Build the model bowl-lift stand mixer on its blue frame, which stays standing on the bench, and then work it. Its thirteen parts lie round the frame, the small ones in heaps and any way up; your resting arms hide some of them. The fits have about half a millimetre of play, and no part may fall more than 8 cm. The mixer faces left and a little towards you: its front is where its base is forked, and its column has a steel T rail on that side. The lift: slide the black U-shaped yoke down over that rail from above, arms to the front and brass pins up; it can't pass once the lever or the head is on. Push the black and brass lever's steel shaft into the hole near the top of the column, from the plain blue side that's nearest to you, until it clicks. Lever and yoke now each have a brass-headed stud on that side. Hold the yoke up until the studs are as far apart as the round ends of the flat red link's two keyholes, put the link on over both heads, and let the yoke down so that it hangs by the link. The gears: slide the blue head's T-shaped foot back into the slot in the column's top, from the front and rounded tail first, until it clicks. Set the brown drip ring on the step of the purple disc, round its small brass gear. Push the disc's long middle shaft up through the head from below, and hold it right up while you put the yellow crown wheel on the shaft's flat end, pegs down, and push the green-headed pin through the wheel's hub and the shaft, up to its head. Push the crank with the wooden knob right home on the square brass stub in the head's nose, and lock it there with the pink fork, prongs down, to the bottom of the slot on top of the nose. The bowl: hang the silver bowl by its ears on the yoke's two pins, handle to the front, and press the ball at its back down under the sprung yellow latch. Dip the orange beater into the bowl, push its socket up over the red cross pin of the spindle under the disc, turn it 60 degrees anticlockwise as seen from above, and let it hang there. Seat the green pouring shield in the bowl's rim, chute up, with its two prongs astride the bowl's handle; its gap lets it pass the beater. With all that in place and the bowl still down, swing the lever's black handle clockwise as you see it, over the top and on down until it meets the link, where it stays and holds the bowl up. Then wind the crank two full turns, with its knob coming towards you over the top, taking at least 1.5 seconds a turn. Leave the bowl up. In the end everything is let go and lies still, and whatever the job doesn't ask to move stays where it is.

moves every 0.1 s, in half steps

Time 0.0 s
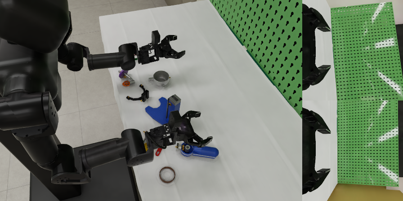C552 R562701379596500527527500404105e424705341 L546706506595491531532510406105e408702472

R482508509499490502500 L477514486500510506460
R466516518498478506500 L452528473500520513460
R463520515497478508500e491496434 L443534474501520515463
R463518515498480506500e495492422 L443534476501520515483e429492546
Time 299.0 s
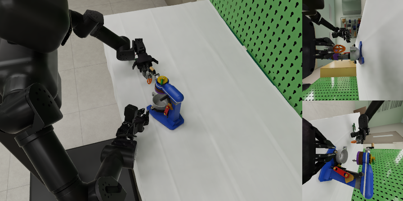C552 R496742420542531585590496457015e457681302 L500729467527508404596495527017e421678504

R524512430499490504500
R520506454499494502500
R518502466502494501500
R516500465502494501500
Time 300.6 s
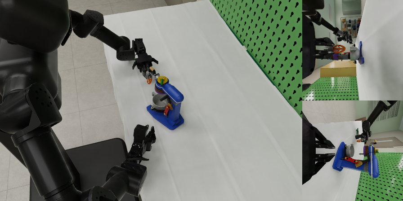C552 R501745402530533589595500468015e455674294 L500729467527508404596495527017e421678504

R506494502
R506494502
R504496501
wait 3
L508500490503488503490
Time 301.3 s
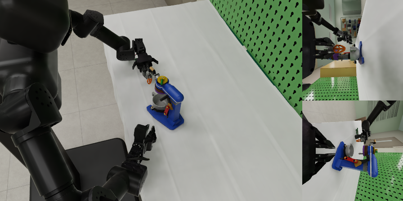C552 R502745402530532590595500468015e456674294 L500729467529508405596496529017e420677505

L515502482508476507490
L508498482508476509490
L507494486504480506490
L506494487505486504490
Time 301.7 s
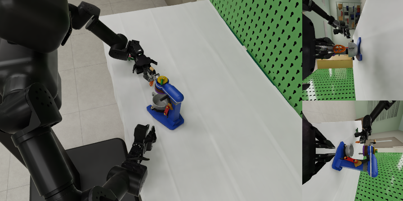C552 R502745402530532590595500468015e456674294 L503730463544515412590499544017e414671512

L503496492503492503490
L504494493502492501490
L508498490503488503490
L509496486505486504490
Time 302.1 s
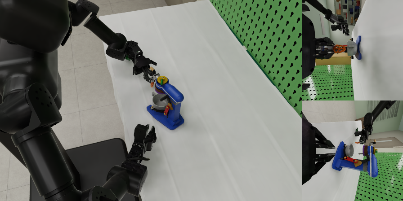C552 R502745402530532590595500468015e456674294 L505730462551519416585499552017e412669515

L506494487503488503490
L503494492501494503490
hold
L502496501
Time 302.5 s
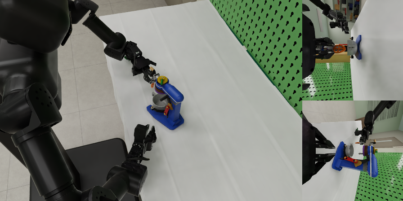C552 R502745402530532590595500468015e456674294 L505730461554521419583500555017e411667516

hold
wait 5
L513500481
L528500463498498499490
L533498448497498497490
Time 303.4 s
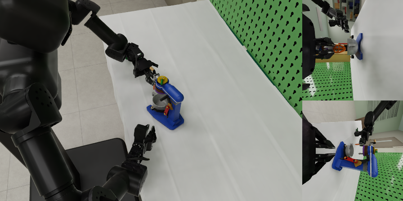C552 R502745402530532590595500468015e456674294 L508730458555521419583500556017e412667515

L535500448498496499490
L533500452
L531496452499498497490
L528504461
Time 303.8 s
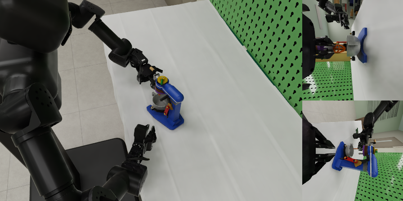C552 R502745402530532590595500468015e456674294 L515730447558519421581500559017e418670511

L523512470
L515522482
L506530489
L503532492
